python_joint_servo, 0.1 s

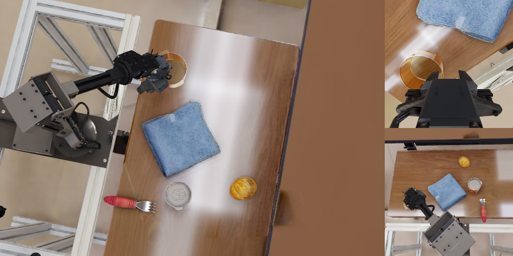R joints 43 -5 43 2 51 83, 161 158 73, 0 1 -100, -65 -76 -1, 29. Camera 291 -103 1170, -2 15 -99, 99 16 0
arm.servo_j([0.755, -0.086, 0.755, 0.034, 0.883, 1.441])
arm.gripper.move(0.029)

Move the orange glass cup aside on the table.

arm.servo_j([0.795, -0.063, 0.736, 0.033, 0.878, 1.463])
